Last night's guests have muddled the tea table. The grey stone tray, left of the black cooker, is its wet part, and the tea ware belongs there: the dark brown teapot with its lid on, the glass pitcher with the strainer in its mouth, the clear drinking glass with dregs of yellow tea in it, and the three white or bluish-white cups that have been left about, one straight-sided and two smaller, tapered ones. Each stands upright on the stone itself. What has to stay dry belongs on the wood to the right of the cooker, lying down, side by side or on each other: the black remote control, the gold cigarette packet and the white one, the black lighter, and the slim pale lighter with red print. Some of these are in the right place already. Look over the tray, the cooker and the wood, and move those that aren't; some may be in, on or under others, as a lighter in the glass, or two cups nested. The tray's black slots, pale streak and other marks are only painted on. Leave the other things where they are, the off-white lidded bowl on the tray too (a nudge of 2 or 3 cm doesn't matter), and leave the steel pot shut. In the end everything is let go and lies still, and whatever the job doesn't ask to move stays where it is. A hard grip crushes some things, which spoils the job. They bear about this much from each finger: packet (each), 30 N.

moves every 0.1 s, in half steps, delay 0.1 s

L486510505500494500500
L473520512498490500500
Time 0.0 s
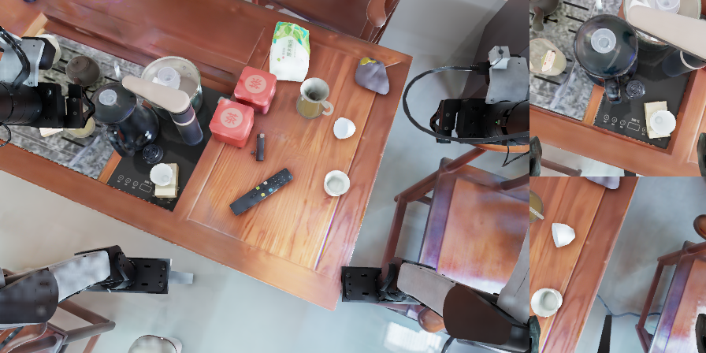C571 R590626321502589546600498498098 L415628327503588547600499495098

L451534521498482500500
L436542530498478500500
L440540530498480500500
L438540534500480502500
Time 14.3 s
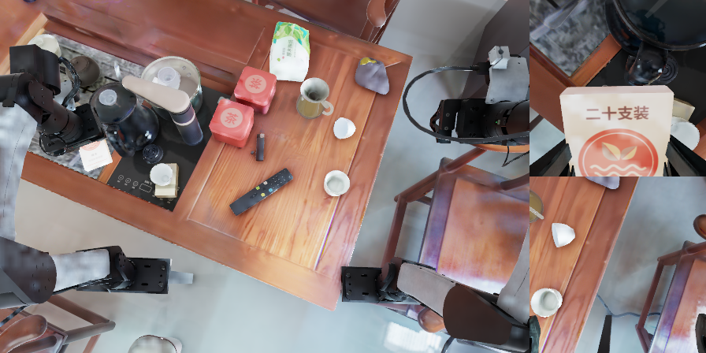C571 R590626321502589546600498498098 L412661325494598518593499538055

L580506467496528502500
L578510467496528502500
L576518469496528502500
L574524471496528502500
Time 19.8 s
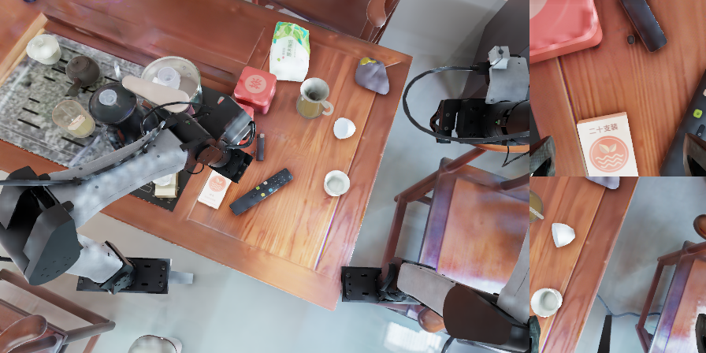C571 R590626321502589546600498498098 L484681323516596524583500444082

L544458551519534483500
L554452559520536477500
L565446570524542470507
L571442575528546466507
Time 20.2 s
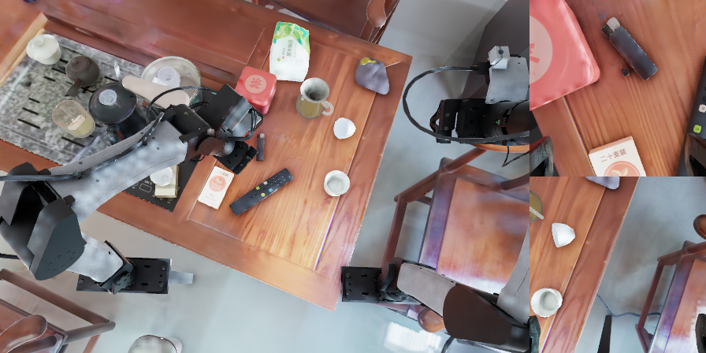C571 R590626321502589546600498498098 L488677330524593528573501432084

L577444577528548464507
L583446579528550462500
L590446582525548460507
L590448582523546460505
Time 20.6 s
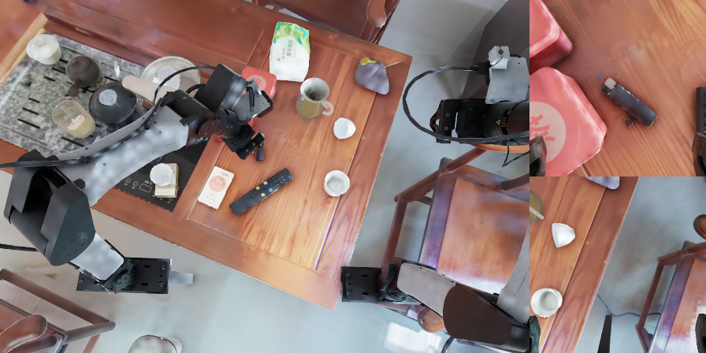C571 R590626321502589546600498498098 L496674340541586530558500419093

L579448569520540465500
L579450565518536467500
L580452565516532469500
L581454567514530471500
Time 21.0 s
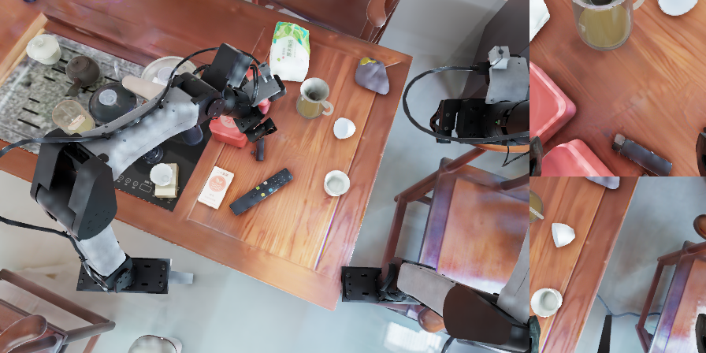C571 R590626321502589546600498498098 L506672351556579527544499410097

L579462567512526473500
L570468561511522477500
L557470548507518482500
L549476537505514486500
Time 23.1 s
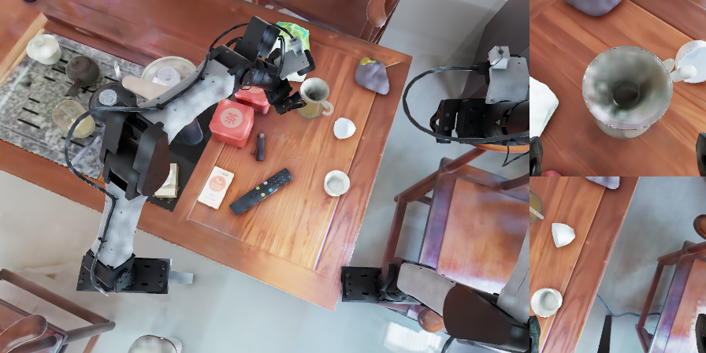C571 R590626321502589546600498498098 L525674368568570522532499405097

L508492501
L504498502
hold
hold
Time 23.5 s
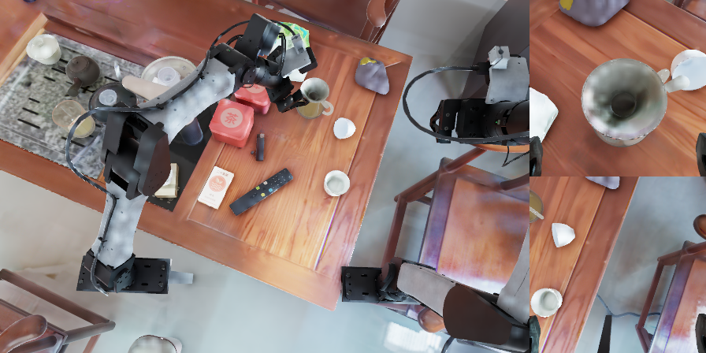C571 R590626321502589546600498498098 L527672368570568521530499405097

hold
L510516497
L520530493
L534554498
L540574503
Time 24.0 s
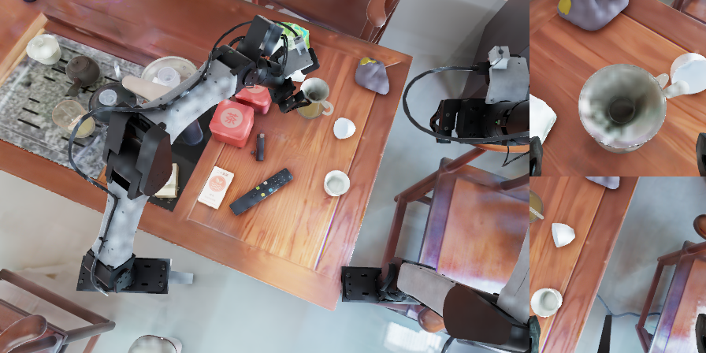C571 R590626321502589546600498498098 L529673368571567521529500404097

L531572510
L527560518498494502500
L526538526504492500500
L526516528506492496500
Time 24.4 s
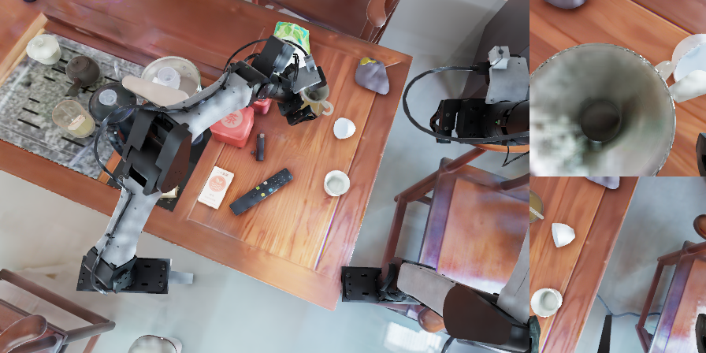C571 R590626321502589546600498498098 L535688367570570517526497404097

L521514521504492498500
L515512515502492500500
L509508515502492500500
L503502514502492500495
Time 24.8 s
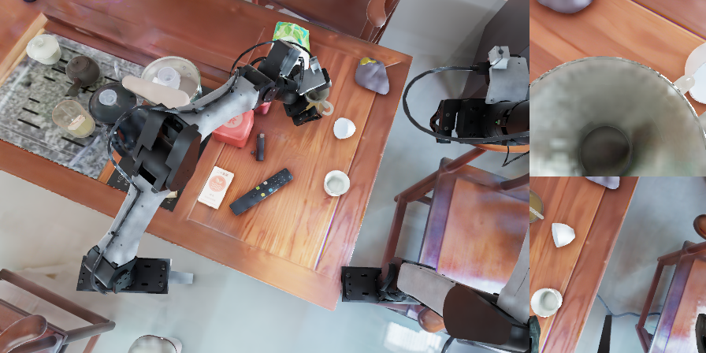C571 R590626321502589546600498498098 L538691369571568518526499404097

L499498512502492500495
L497496512500492500490
L497496510500492500490
L497498510500492502490
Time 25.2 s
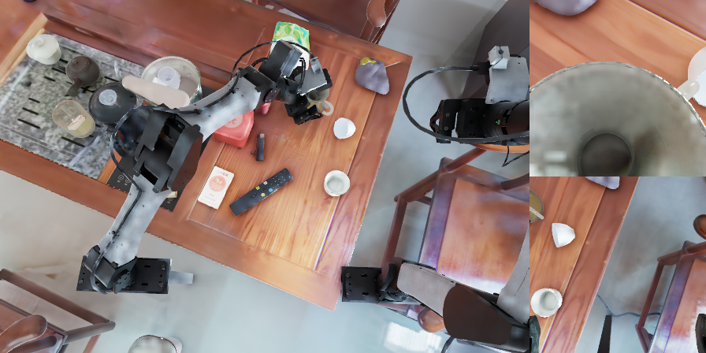C571 R590626321502589546600498498098 L539691369571568519527499404087

L497498510500492502490
L497498508500494502490
L498498504500496500490
L498500502500498500490
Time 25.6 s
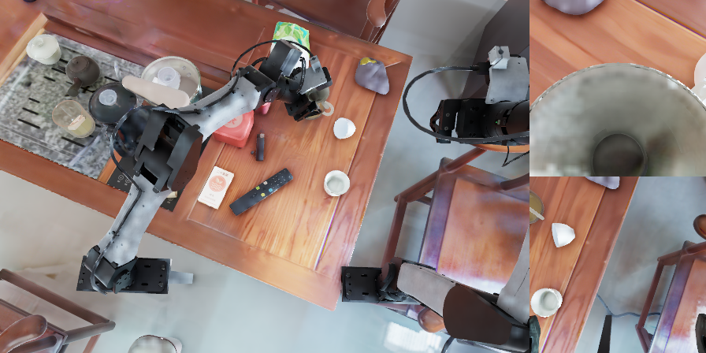C571 R590626321502589546600498498098 L539691370570568521529500404076

L498500502500498500495
L498500502500500500495
L500488502500500500495
L502474504500500500505
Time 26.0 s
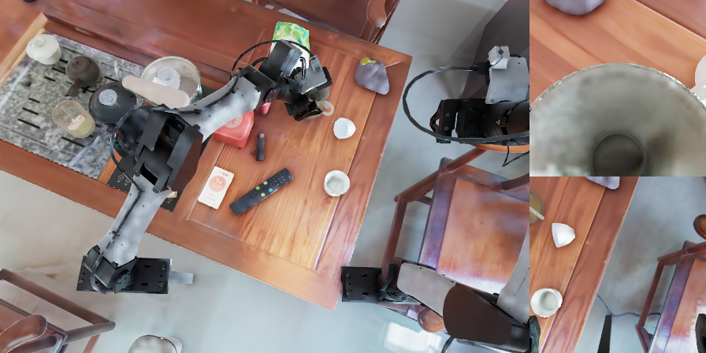C571 R590626321502589546600498498098 L539691370570568521530499405075

L500450506
L498426506
L480408501
L462400497502498498500
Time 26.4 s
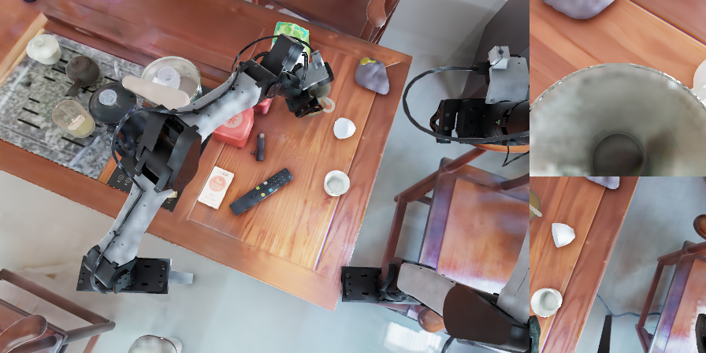C571 R590626321502589546600498498098 L539687371569569521531499405075

L451406489
L445390492504498496500
L462392501509500491500
L478408501511502489500
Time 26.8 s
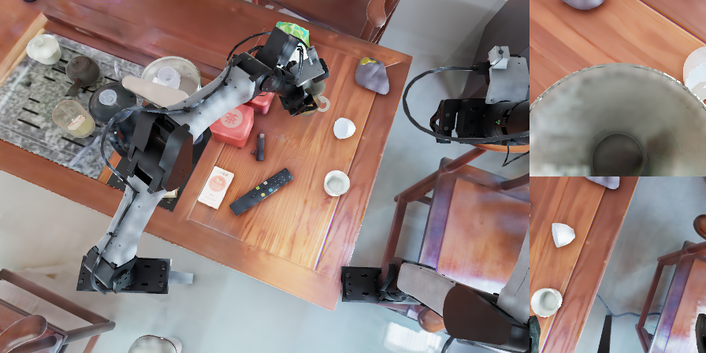C571 R590626321502589546600498498098 L533683370566572520533496406075

L492430497509504491500
L495446492508504493500
L498446494507504491500
L498446494507504491500
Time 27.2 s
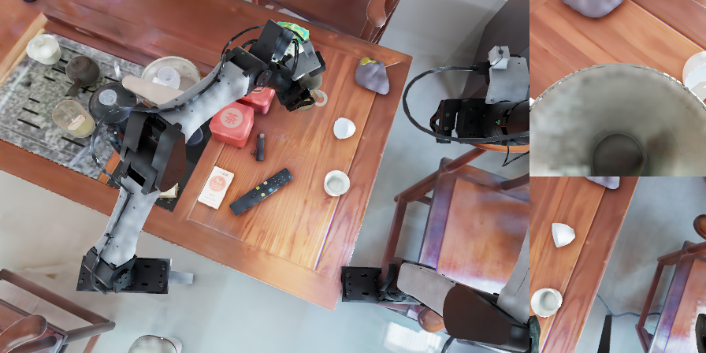C571 R590626321502589546600498498098 L532679370567571522534497406075

L500444498509504491500
L504448500509504491500
L504464502506504494500
L502488502
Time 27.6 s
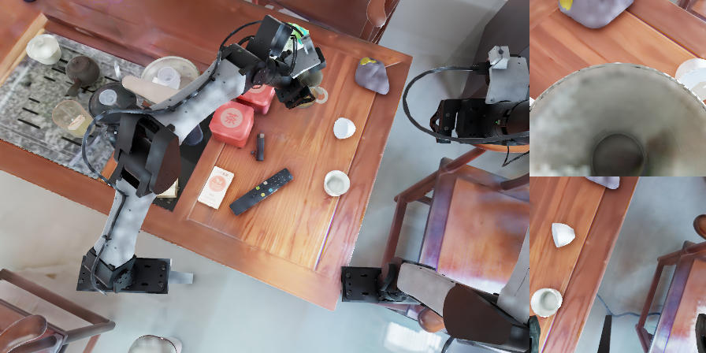C571 R590626321502589546600498498098 L531673369568569523533499406075

L502506504
L500508504
L500508506
L502508504
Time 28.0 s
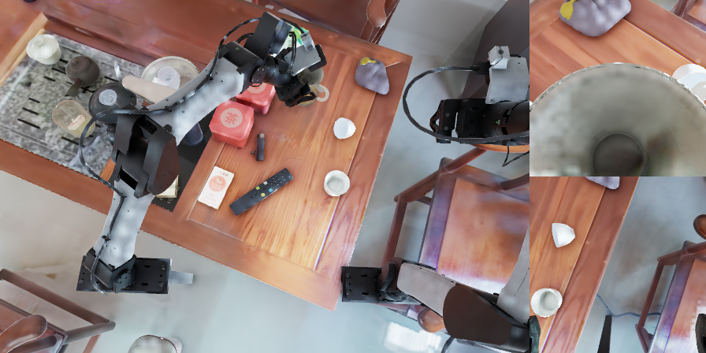C571 R590626321502589546600498498098 L531671369569568523532499405075

L502508504
L502510502
L502514502
L500516500
L500516500
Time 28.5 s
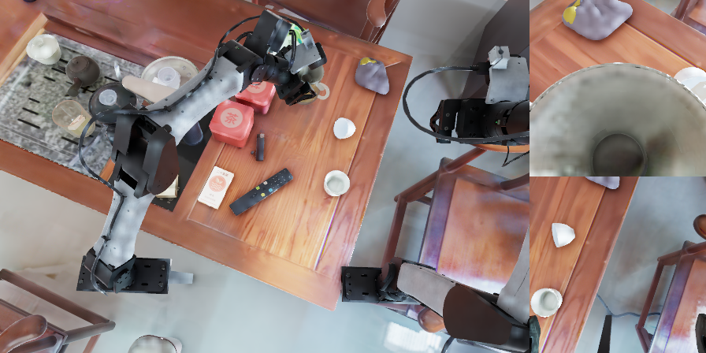C571 R590626321502589546600498498098 L531670370570568523532500405075

L500516498
L500512498
L500506498
hold
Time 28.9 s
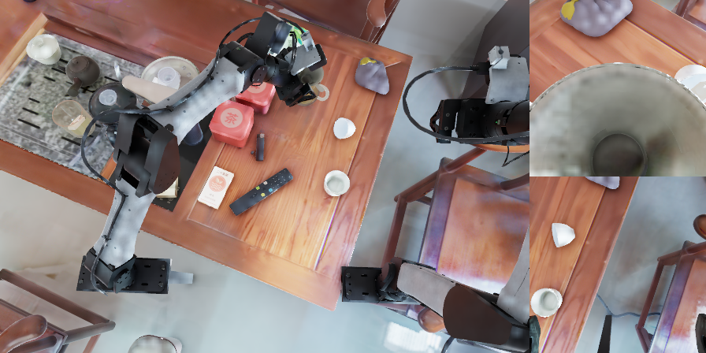C571 R590626321502589546600498498098 L532672370569568523532499405075

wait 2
L484490497
L470476498500498500500
L448460495500494500500
L429442493500492500500
L417412493504492498500
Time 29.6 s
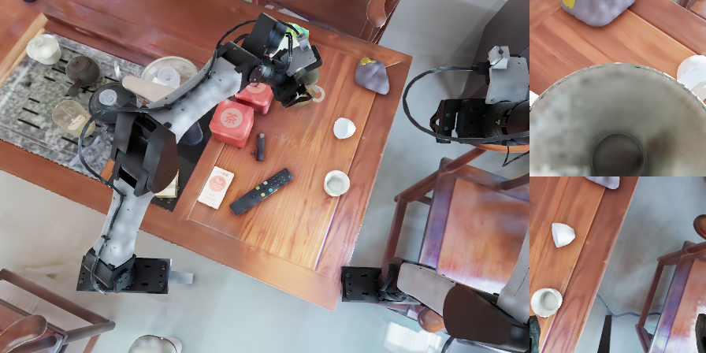C571 R590626321502589546600498498098 L527674370568570522534497406076

L416388496510492495500
L413392494510492493500
L413410490506492496500
L419432487502494498500
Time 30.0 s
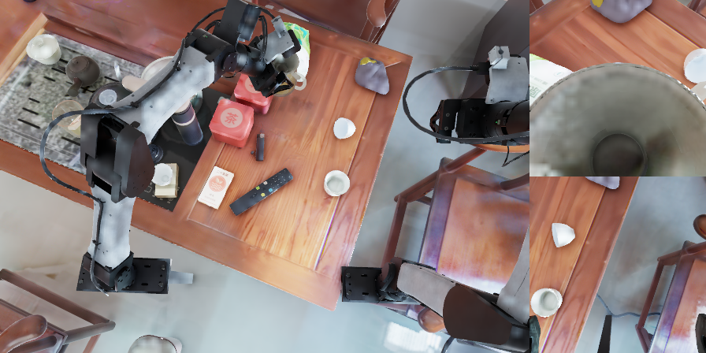C571 R590626321502589546600498498098 L514662372567569528539499408076

L419446489500492500500
L417450490500492500500
L415448488500492500500
L411446492502490500500
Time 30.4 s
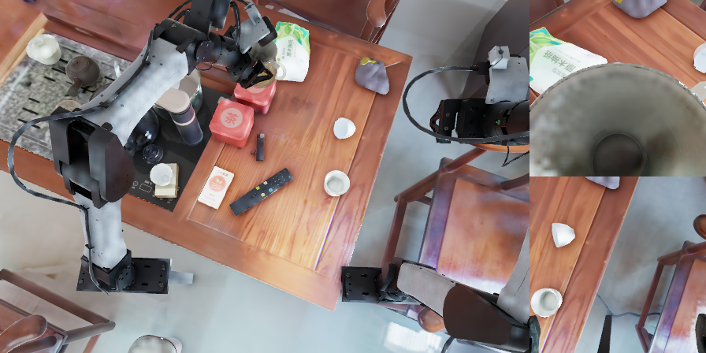C571 R590626321502589546600498498098 L502656374565569532545499411076

L410446496502490498500
L412452496502490498500
L414460498500490498500
L414466498500490500500
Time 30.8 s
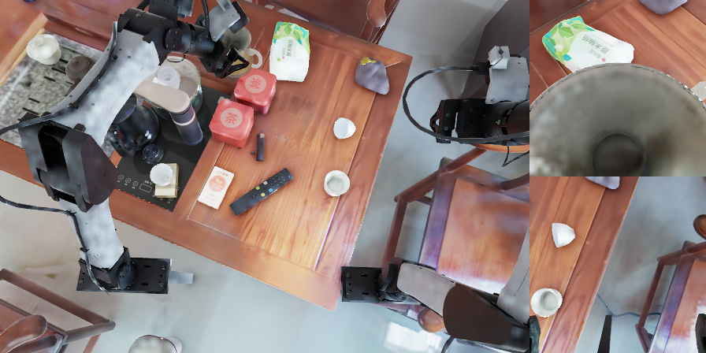C571 R590626321502589546600498498098 L487651377563568537552499414076

L416468498500490500500
L416468498502490500500
L414466500502488498500
L416466502504488498500
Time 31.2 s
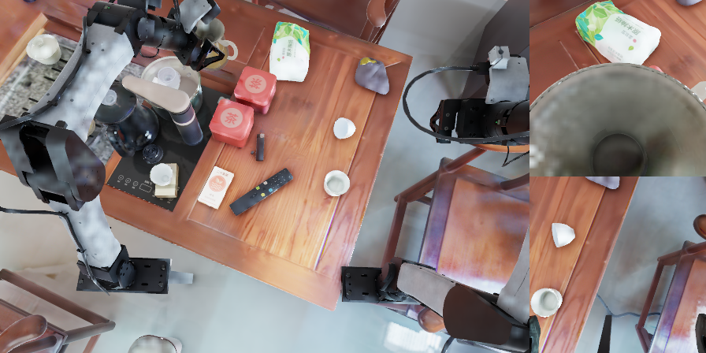C571 R590626321502589546600498498098 L473650381559569542559498419076

L416470502502488498500
L418474501502490500500
L420474501502490500500
L420474503504490498500
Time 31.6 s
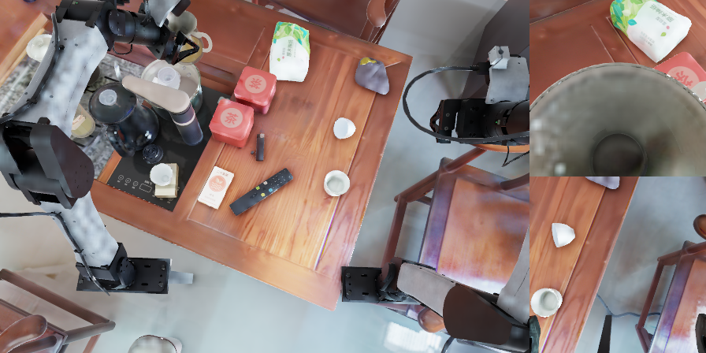C571 R590626321502589546600498498098 L458649384555570546566498425076

L420474507506490498500
L422478507506490498500
L422482505504490500500
L422488505504488500500
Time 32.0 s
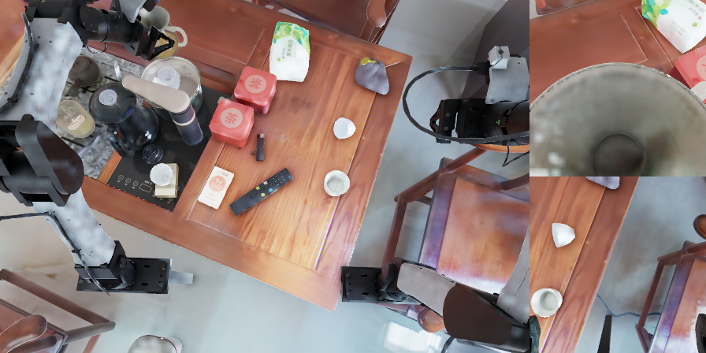C571 R590626321502589546600498498098 L444649387551569551572498431076

L422492505504488498500
L420500501502488498500
L420506499502488498500
L422510497502490498500
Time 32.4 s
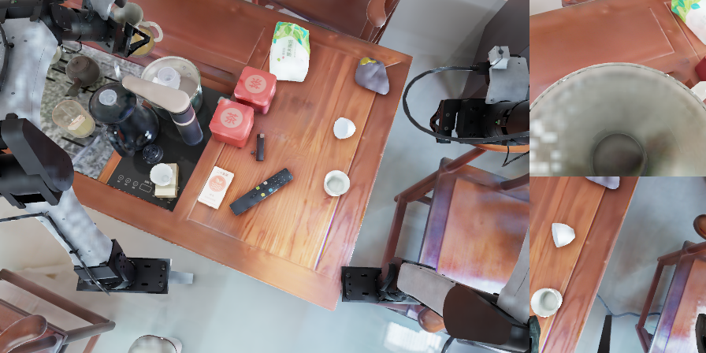C571 R590626321502589546600498498098 L429648388546569556578499437076

L423518493500490498500
L423524489500488498500
L423528487500488498500
L423528481500488498500
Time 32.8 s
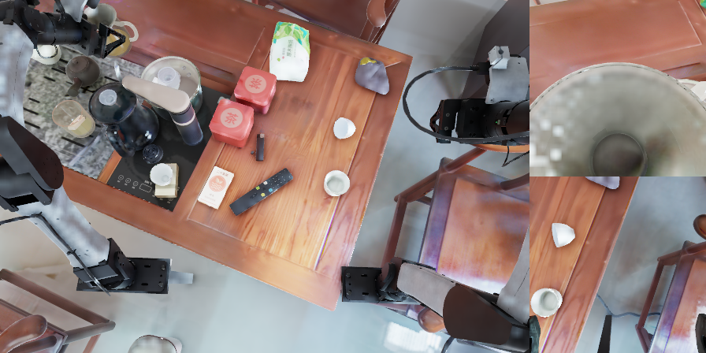C571 R590626321502589546600498498098 L415650388541569560583499445076

L423522481502488500500
L426518479504488500500
L426518477504488500500
L428516477504488500500
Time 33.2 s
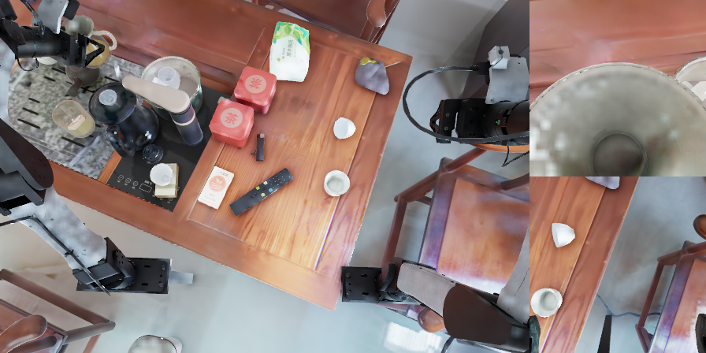C571 R590626321502589546600498498098 L401656385535570563588498453076

L428510477506488500500
L428512479506486500500
L428518479506486500500
L429520481506488500500
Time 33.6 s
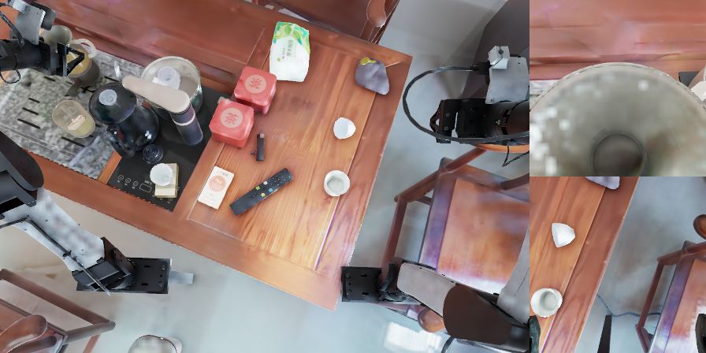C571 R590626321502589546600498498098 L387659382529570566592498462076

L429524485506488500500
L427530491504488500500
L429542495502488498500
L430554501500488496500
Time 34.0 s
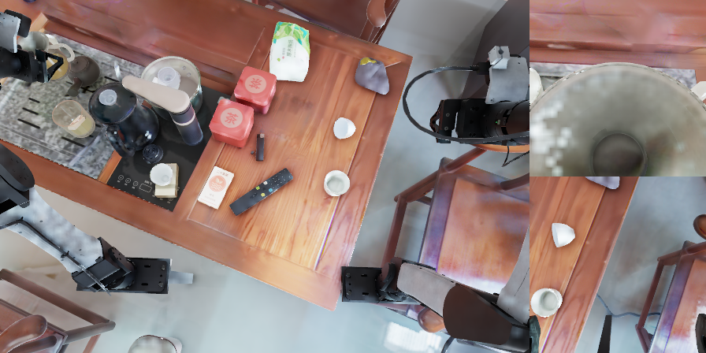C571 R590626321502589546600498498098 L374662380522568570596500470076

L428550507500488498500
L429540513502488500500
L425530521506490502500
L424526527506490504500
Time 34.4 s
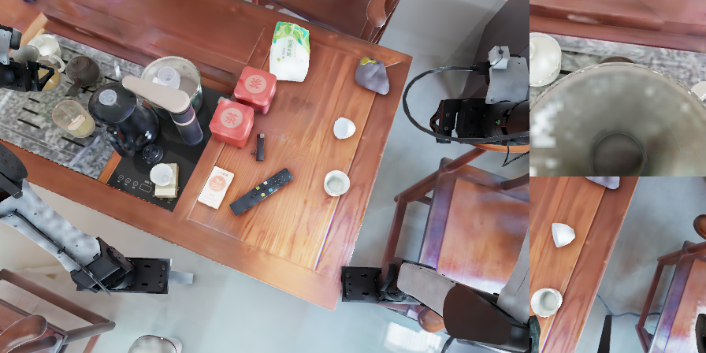C571 R590626321502589546600498498098 L362672380518570569597497477076

L424530527506490502500
L426536529504490502500
L430542529502490500500
L432542531502490500500
